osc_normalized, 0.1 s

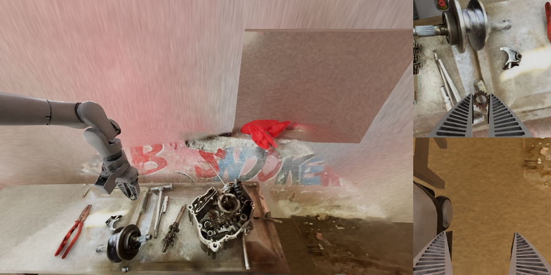R 149 -410 -121, 14 0 -99, -1 -100 0, 119. L 469 349 141, 6 0 -100, 19 98 1, 29. Base. Camera 43 23 720, 84 0 -54, 0 -100 0

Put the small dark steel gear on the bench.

[0.000, 0.000, 0.000, 0.000, 0.000, 0.000, -0.98, 0.017, 0.156, -0.021, -0.014, -0.017, 0.173, 0.72, 0.000, 0.000, 0.000]
